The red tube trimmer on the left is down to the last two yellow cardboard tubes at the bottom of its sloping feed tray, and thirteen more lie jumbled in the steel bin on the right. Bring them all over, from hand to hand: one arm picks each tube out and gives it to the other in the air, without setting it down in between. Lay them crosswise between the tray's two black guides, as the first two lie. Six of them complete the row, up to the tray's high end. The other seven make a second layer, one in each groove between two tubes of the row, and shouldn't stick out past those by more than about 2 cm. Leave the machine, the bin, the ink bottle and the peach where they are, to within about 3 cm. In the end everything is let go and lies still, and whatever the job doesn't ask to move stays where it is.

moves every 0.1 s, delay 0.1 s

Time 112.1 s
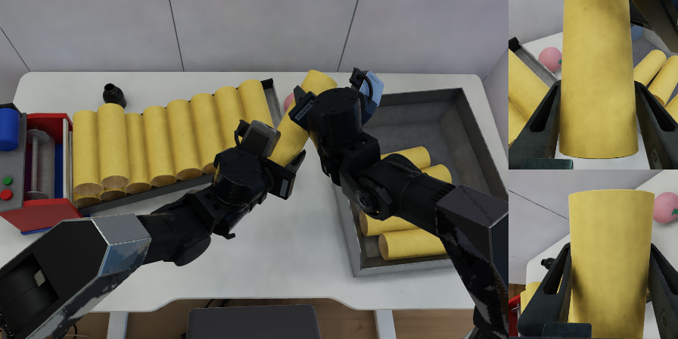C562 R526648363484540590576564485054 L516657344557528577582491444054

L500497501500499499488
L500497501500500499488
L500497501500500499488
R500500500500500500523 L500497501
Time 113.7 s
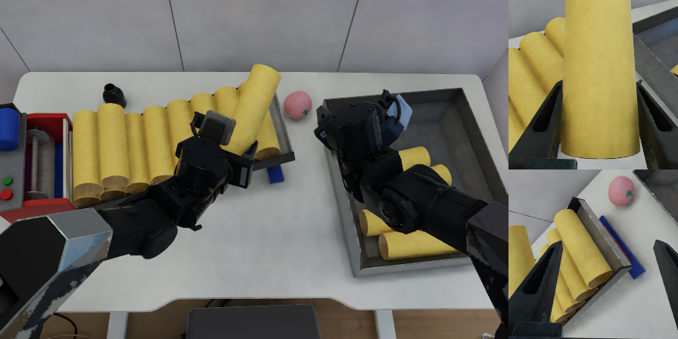C562 R538656354495555583570561463075 L494660349539539584592495460054

R521527507490510501500 L464506506496491505490
R521528507489509501500 L463506507496491505490
R522528507489509501500 L463507507496491505490
R522528507489510501500 L463507507496491505490
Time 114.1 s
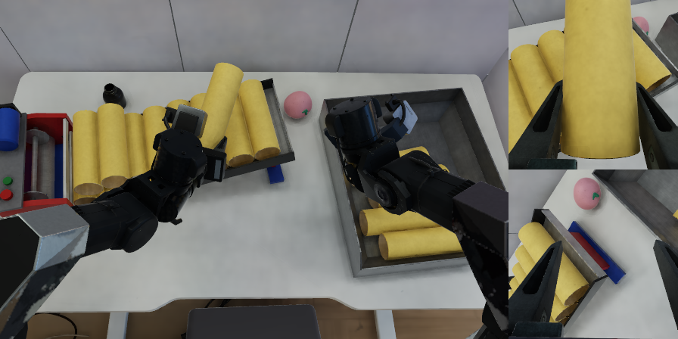C562 R546668357505568573563555445075 L479662353523546586597500474054

R522528506489510501500 L463507507496491505490
R521527506490509501500 L464506506497491505490
R521526506490510501500 L465506506497490505490
R519524505489510501500 L471506504496491506490
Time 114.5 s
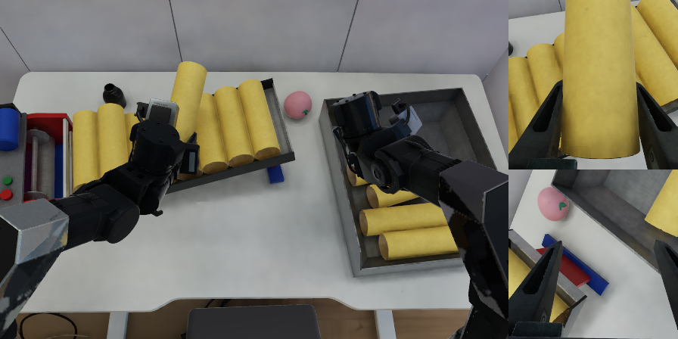C562 R553678359513577562555547430075 L465665355509551585599505487054

R517521505489509501500 L475505504496491506490
R515517505490509501500 L481503504496491505490
R513514504490510501500 L484502504496491504490
R511511503489509502500 L488501503496491504490
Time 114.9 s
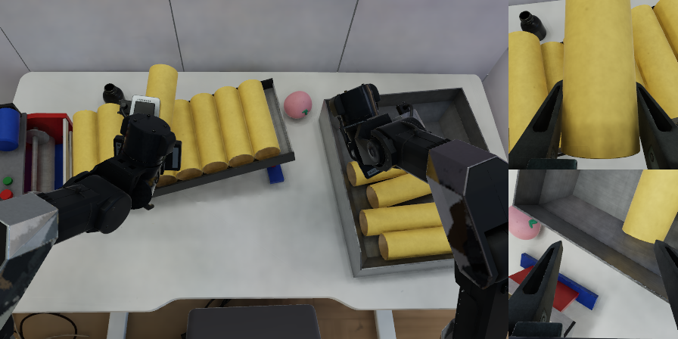C562 R557685360518585550546537420075 L457666356496556583599511498054

R510509504489509502500 L489503502496491505490
R510507504490510501500 L492502502497492505490
R508507503490509501500 L494503501496492505490
R507507502490509501500 L495502501496492505490
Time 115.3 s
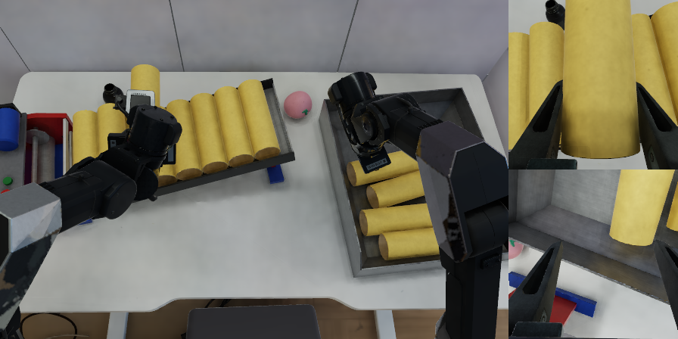C562 R559688360522591534536525410075 L451667356481559578598517510054

R508506503491509502500 L496502501496492505490
R508506503493507501500 L497502501497495504490
R508506503495505501500 L497502501498497503490
R506504502497503501500 L498501500
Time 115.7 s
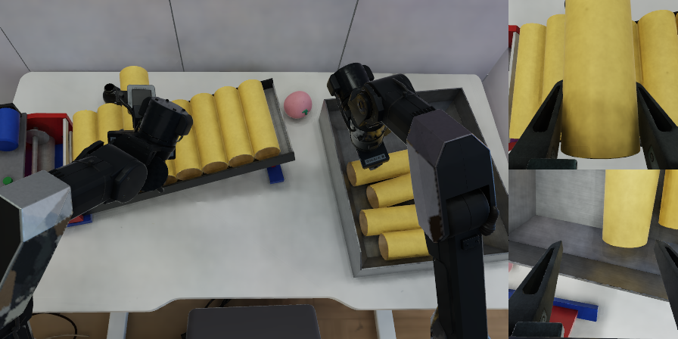C562 R560691361524595522526515405075 L449667357471562573595523519054

R506501501
R505500500
R504500500
R504499500
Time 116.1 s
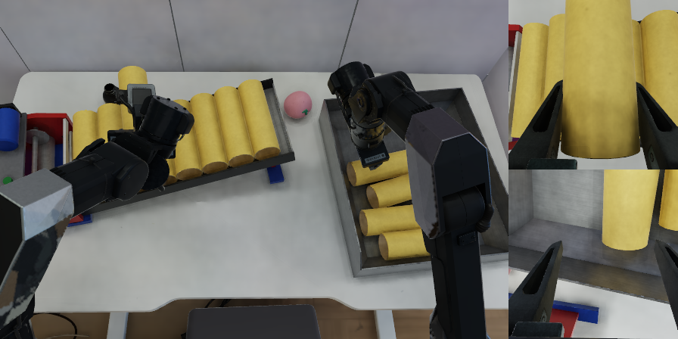C562 R561691361524595520525514404075 L449667357470562573595524520054

R504499500
R503500501
hold
hold
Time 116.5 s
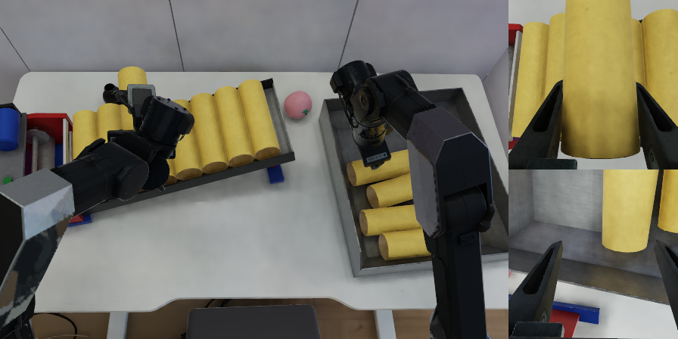C562 R562691361523595520524514404075 L449667357469562572595524520054

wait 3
R501510500499500499500 L502511499500500498490
R502519500497500499500 L503521497500500496490
R503526499495500498500 L501531495500501496490
R504527500494500498500 L499532495499501496490
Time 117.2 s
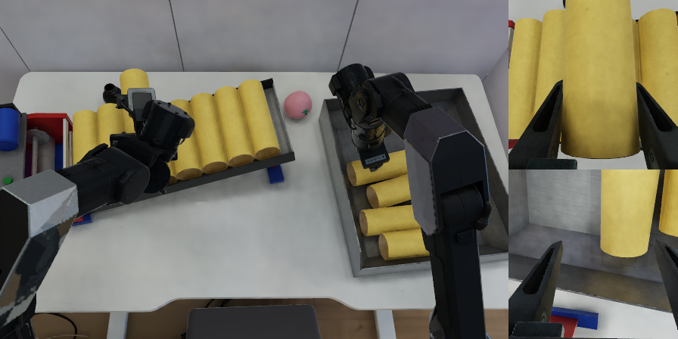C562 R562696361525596516524510403075 L450673357472561574596519520054

R502518500497500499500 L498522496
R502516501 L497516498
R501514502 L497514500
R502514500 L496513499
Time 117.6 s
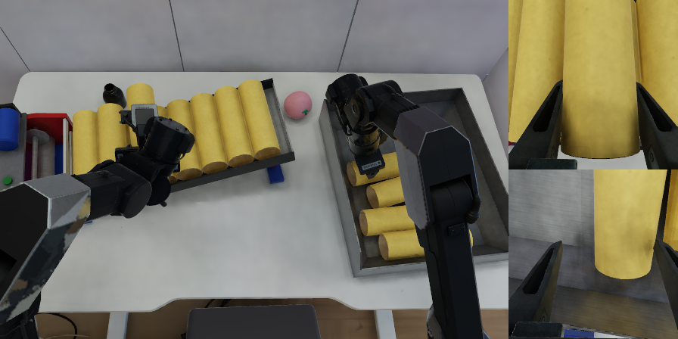C562 R563704361525596514524508403075 L450679356474562574597517520054

R502511499 L496512499
R502510499 L496509499
R501509500 L497507500
R501508500 L497507500
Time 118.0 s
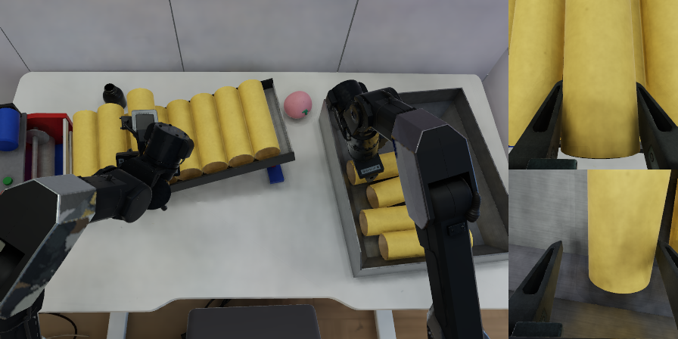C562 R563707361525596514524507403075 L449683356474563574597517520054

R501508500 L497507500
R501507500 L497505499500500500514
R501508500 L498503499500500500507
R501506500 L498501500
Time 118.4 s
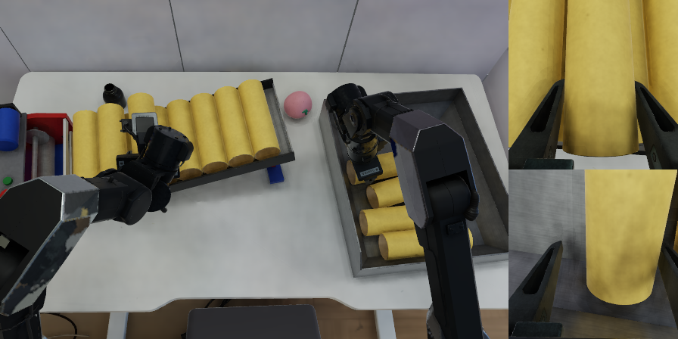C562 R563710361525596514524508403075 L449684356474562574597516520063

R501503500 L498501500
hold
hold
hold
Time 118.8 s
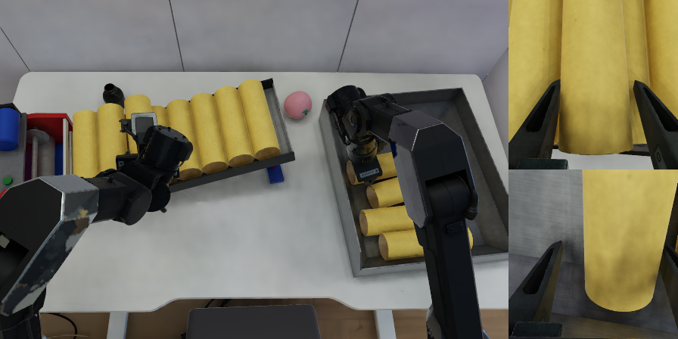C562 R564711361526596513524507403075 L449684356474562574597516520061

hold
hold
R500500500499500499466
R500500500499500499466
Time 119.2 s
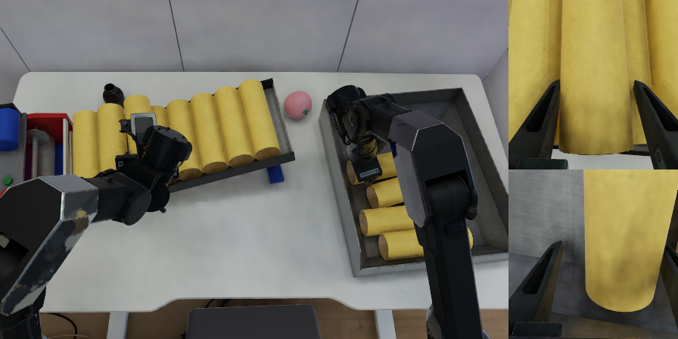C562 R564711361526596513524507403068 L449685356474563574597517520061

R500501500500500500480 L502491497
R499500500500500500488 L504481495
R500499500500500500488 L506476494
R500499500500500500488 L510471496
